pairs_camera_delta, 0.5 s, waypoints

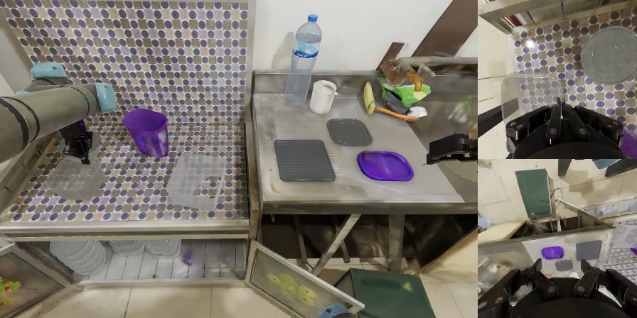R 400 7 483, 4 24 97, -99 -13 7, 88. L -525 4 889, -3 78 63, 10 -62 78, 3. Camera 773, 2 -68 -73

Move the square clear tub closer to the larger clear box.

L: position x=+100 y=+8 z=+9 rotation rx=+0.8 ry=-3.3 rz=-3.5 grip=-3
